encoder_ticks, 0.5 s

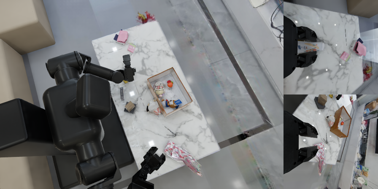R joints 24 -89 39 -128 -59 -8 -27, 287 -270 185, 64 30 -70, 42 -91 1, 36. L joints -1 31 -36 -86 93 -30 76, 307 378 15, 7 48 -87, 99 -16 0, 41. Camera 179 -232 1457, 11 26 -96, 93 -36 0
2322,1036,2495,589,1375,1954,1744,36,2040,2399,1644,1070,3101,1704,2909,41

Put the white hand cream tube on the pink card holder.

2322,1036,2495,589,1375,1954,1744,37,2125,2561,1705,934,3170,1749,2827,34
